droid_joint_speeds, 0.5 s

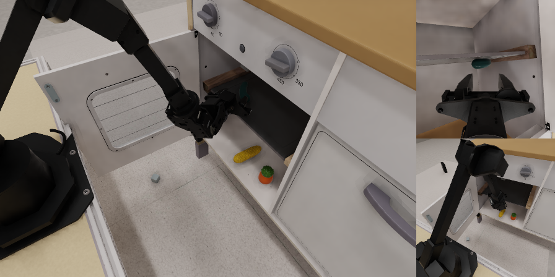R joints -11 44 22 -51 -57 25, 439 22 371, 82 50 -29, -49 86 10, 43. Camera 151 -314 742, 35 54 -76, 84 -54 0

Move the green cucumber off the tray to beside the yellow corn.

[-0.11, 0.21, -0.69, -1.08, -0.11, 0.66, 0.24]
